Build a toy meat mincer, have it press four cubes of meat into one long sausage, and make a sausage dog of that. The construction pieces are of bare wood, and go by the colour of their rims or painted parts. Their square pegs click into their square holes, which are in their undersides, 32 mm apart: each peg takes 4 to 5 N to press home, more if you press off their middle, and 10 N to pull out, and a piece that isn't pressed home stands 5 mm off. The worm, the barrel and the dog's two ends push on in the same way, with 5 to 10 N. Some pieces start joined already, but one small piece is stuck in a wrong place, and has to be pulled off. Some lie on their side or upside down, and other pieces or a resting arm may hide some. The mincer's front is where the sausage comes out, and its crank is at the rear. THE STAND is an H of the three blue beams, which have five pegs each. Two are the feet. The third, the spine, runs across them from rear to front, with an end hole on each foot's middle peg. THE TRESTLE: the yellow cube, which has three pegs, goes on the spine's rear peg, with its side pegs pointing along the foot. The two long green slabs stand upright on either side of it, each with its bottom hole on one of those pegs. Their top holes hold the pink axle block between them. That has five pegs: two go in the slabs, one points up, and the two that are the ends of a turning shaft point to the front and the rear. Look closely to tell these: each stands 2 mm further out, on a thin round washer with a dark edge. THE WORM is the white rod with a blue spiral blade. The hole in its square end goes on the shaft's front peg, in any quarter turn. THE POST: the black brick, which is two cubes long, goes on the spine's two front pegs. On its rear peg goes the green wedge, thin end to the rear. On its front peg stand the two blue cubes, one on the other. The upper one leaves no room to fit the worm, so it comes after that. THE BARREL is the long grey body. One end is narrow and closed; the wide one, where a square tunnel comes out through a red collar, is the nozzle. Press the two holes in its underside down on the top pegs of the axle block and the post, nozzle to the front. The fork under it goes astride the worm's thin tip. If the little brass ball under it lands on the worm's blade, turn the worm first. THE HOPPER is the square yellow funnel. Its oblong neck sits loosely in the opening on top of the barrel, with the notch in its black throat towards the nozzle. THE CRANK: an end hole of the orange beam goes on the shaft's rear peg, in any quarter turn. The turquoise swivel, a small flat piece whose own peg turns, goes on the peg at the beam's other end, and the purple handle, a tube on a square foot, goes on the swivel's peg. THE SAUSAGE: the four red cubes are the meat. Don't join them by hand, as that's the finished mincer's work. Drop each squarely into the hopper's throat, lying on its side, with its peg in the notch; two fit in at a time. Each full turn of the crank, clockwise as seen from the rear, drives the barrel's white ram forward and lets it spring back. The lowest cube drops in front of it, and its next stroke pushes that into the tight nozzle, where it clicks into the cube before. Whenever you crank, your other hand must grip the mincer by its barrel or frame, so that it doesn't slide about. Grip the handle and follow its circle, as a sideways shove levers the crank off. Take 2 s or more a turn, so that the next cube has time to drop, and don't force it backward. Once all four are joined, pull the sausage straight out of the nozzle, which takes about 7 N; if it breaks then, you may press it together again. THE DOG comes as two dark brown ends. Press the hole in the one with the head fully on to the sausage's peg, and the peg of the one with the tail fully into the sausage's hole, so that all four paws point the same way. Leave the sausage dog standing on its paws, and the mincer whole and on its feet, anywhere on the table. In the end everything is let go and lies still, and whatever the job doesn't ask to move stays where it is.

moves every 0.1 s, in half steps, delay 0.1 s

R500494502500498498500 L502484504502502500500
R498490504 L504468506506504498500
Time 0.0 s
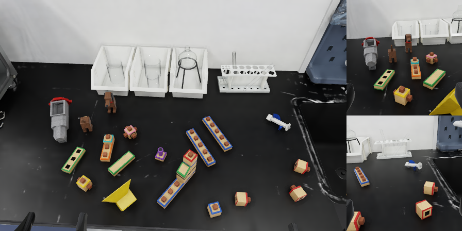C551 R585651293505513599600498495099 L435651298500508600600506499098

R496492508488496491495 L521458517504514496493
R494492510477494485495 L537444528502522496493
R489486513471490479493 L554434539500528496489
R485482515469488477495 L562428547500530494492
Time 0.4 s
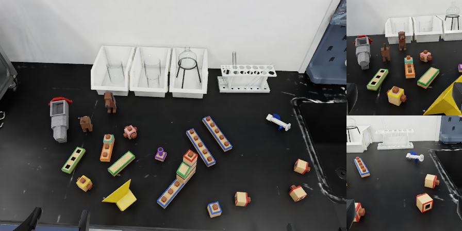C551 R584653294503525597600494499092 L439649301508513599599506491088

R489484513477490481500 L548440536504522494500
R487484513479488481495 L552448540504522494492
R485486515475484479495 L560454545500524494493
R487486515481486481500 L554454541502520492500
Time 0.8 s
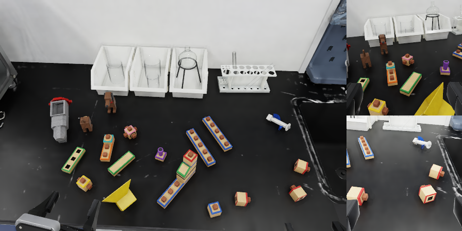C551 R581653295498540592599486508086 L448645308521518596597505477079

R485484517481484481495 L558458543502520492492
R485486517481482483495 L562464545502520494492
R483486517481480485500 L562466545502520496500
R483486515483482489495 L556466539504516496493
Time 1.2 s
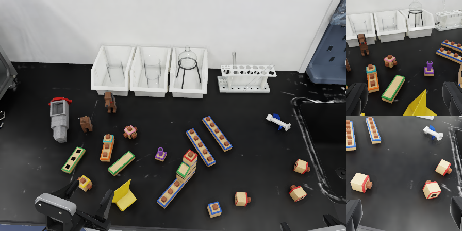C551 R578653297494552585596478519081 L457645314531522592594503467071

R485486513488484493495 L550468532504514494493
R487486513492486494500 L543470526506510494500
R488486511494488496500 L535468524506508494500
R490486508494490496500 L529466523508506494500
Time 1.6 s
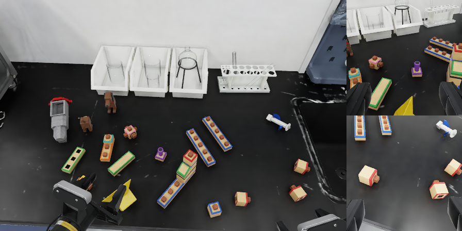C551 R576653299490558581593477529077 L463646317537526589592503461065

R492486506496492498500 L525464519508504492500
R494486506 L519462515510504492500
R492486506498496500500 L519462515510504494500
R492486506496494500500 L521464515510504494500
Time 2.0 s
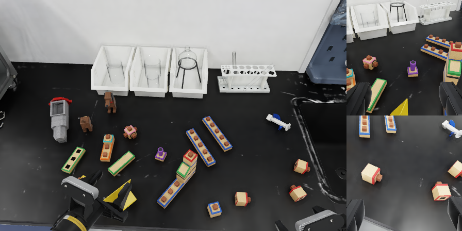C551 R575653299488560579592476532077 L465648319539528588591502459065

R492486506496494500500 L523464515510504494500
R492488504498494498500 L519462515510504494500
R492488502 L513460513510502494500
R494486502 L510458510510500492500
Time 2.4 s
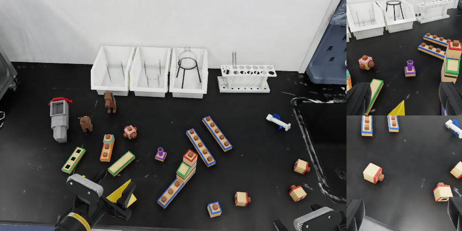C551 R574653300486561578590476535077 L467648320541528587590503457065

R496486502 L508460508510500492500
R498486502 L506460508510500492500
R498486502 L506460508510500494500
R498486502 L506460508510500494500
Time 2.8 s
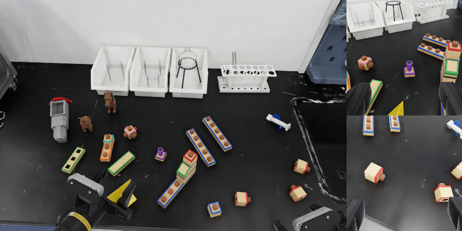C551 R574653300486562578590475535077 L468648320541528587590502457065

R498486502 L506460508510500494500
R498486502 L506460508510500494500
R498486502 L506462508510500494500
R498486502 L506462508510500494500
R498486502 L506462508510500492500
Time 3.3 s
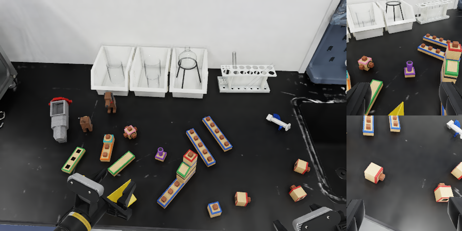C551 R574653300486562578590475535077 L468648320541528587590502457065

R498486502 L506462508510500492500
R498486502 L506462508510500494500
R498486502 L506462508510502494500
R498486502 L506462508510502494500
R498486502 L506462508510500492500
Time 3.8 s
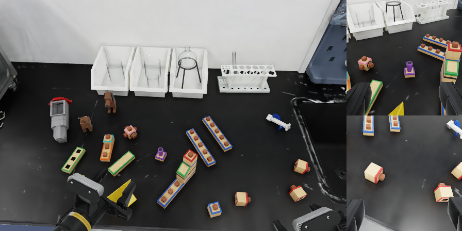C551 R574652300486561578590475535077 L468648320541528587590503456065

R498490502 L506462508510500494500
R498496500 L504460510510498492500
L504462508510500494500
L506462508510500494500
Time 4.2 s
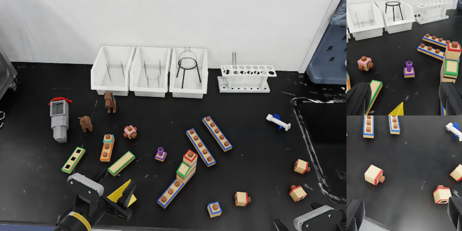C551 R574651300486561578590475536077 L468648320541528587590502457065

L506462508510500494500
L506462508510500494500
L506462508510500492500
L506462508510500492500
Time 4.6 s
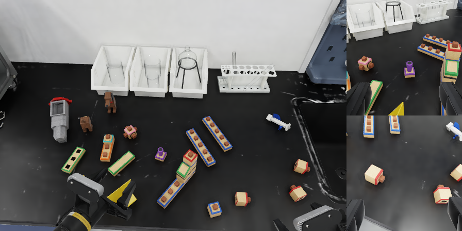C551 R574651300486561578590475536077 L468648320541528587590502457065

L506462508510500494500
L506462508510500494500
L506462508510500494500
L506462508508500494500
L506462508508500494500
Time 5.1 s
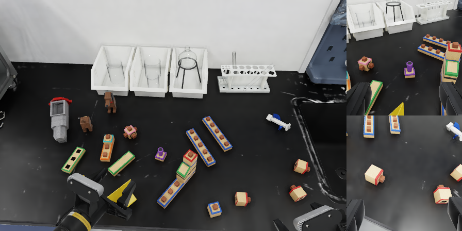C551 R574651300486561578590475536077 L468648320541528587590502457065

L506464508508500494500
L506464506510500494500
L506464506510500494500
L506464506508500494500
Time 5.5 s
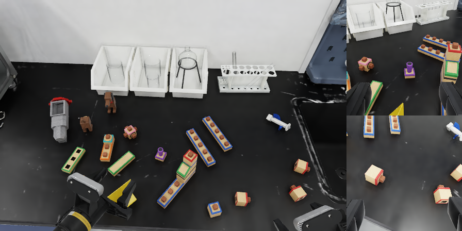C551 R574651300486561578590475536077 L468648320541528587590502457065

L506464506508502494500
L506464506508502494500
L506464506508500494500
L504464508510500494500
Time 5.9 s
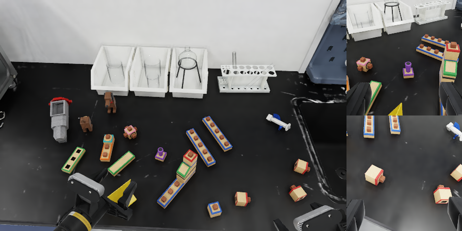C551 R574651300486561578590475536077 L468648320542528587590502456065

L502464508510498494500
L504464508510500494500
L504464508510500494500
L504464508508500494500
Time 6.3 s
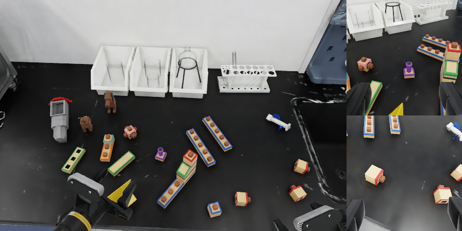C551 R574651300486561578590475536077 L468648320541528587590502457065

L504464508508500492500
L504464508508500492500
L504464508508498494500
L504464508510498494500
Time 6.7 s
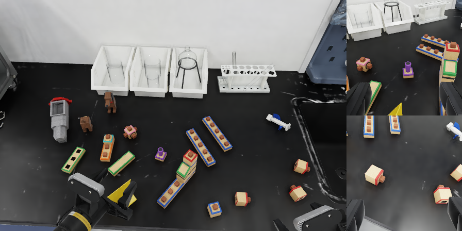C551 R574651300486561578590475536077 L468648320542528587590502456065

L502464508510498494500
L504464508508500494500
L506464508508500494500
L504464508508500492500
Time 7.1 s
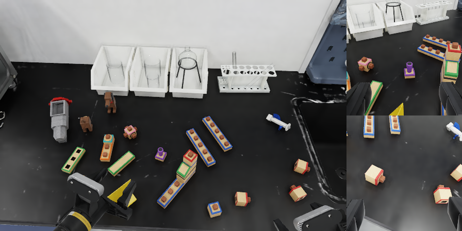C551 R574651300486561578590475536077 L468648320541528587590502457065

L504464508508500494500
L504464508508500492500
L504464508510500494500
L504464508508500494500
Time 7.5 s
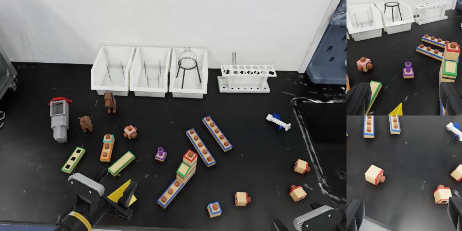C551 R574651300486561578590475536077 L468648320542528587590502456065

L504464508510500494500
L504464508510498494500
L502464508508498494500
L502464508508498494500
